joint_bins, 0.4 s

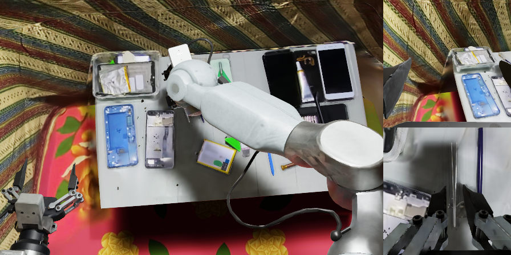R joints 8 74 -68 57 118 -39 38, 612 -55 30, 26 6 -96, 23 -97 0, 18. L joints 97 -74 -32 -128 -13 13 0, 420 218 250, 95 -12 -27, -14 -99 -2, 92. Camera 165 -41 1209, 30 -3 -95, -8 -100 0

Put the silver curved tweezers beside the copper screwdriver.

134 136 104 115 136 135 111 22 128 128 128 128 128 128 128 255
